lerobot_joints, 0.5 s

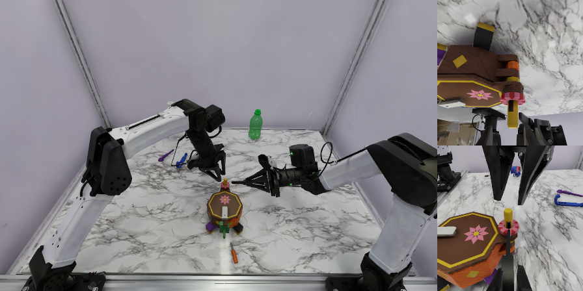R joints 24 103 40 31 -59 -26, 289 -111 113, 5 96 -26, 100 -5 -2, 9. L joints -45 138 136 -80 29 -112, 297 -9 139, -23 -44 -87, 90 -43 -3, 31. Camera -174 1 659, 77 -1 -64, 0 -100 1
{"right_j1.pos": 24.2, "right_j2.pos": 102.7, "right_j3.pos": 40.4, "right_j4.pos": 31.0, "right_j5.pos": -59.5, "right_j6.pos": -26.2, "right_grip.pos": 10, "left_j1.pos": -44.7, "left_j2.pos": 137.7, "left_j3.pos": 136.4, "left_j4.pos": -79.6, "left_j5.pos": 29.3, "left_j6.pos": -112.0, "left_grip.pos": 32}

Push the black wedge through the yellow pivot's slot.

{"right_j1.pos": 24.2, "right_j2.pos": 102.7, "right_j3.pos": 40.4, "right_j4.pos": 31.0, "right_j5.pos": -59.5, "right_j6.pos": -26.2, "right_grip.pos": 0, "left_j1.pos": -45.9, "left_j2.pos": 136.6, "left_j3.pos": 130.9, "left_j4.pos": -72.5, "left_j5.pos": 28.7, "left_j6.pos": -113.8, "left_grip.pos": 33}
